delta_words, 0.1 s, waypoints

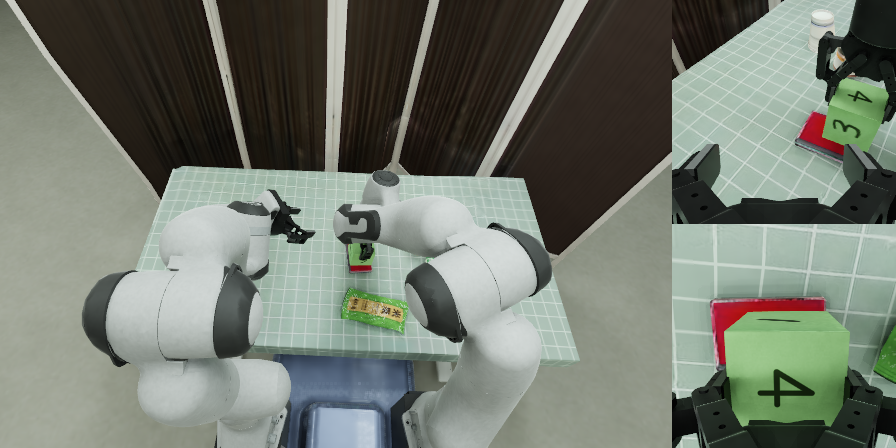R 107 1031 595, -11 99 -3, 7 -2 -100, 65. L -70 926 616, 69 60 41, 51 0 -86, 85. Camera 1135, 2 83 55, 100 -2 0

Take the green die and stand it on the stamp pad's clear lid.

R left 2 down 13 away 14 tipaway 2 tipright 6 close 40 L right 5 down 1 away 2 tipaway 0
